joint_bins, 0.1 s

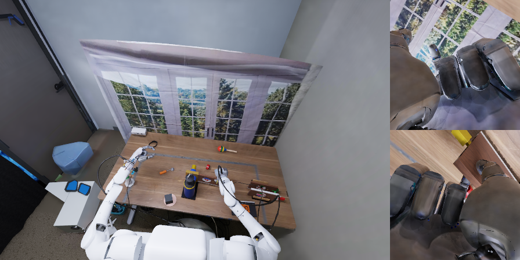R joints -50 -46 -28 -129 -66 -29 56, 510 -209 122, 1 -12 -99, -98 17 -3, 10, tips -40 -159 223, -38 -176 223, -17 -148 123, 4 -150 118, 19 -160 112. L joints 60 48 -2 -93 -18 -18 -12, 598 266 302, 29 -89 -34, 95 31 -1, 31, tips -69 139 224, -69 180 224, -34 144 124, -13 145 122, 3 152 113. Camera -98 -29 1280, 69 1 -72, 5 -100 4

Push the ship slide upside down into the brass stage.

129 129 126 128 126 127 130 0 128 128 128 128 128 128 128 128 128 128 128 128 128 128 128 128 128 128 128 128 128 128 92 128 128 128 128 128 128 128 128 128 128 128 128 128 128 128
